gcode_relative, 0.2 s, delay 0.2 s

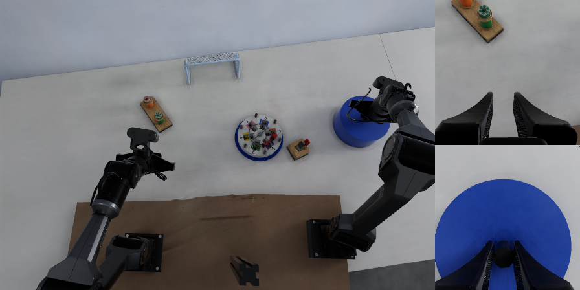R 370 -474 89, 27 -14 -95, -45 -89 0, 21. L 256 228 142, 43 -11 -90, -24 -97 0, 24. Camera -11 44 991, 33 -1 -95, -7 -100 -1

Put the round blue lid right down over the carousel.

T1 G91 G1 X-1.3 Y0.7 Z23.8 A0.2 B0.4 C0.0 S9.0
T2 G91 G1 X0.0 Y0.0 Z0.0 A0.0 B0.0 C0.0 S23.7
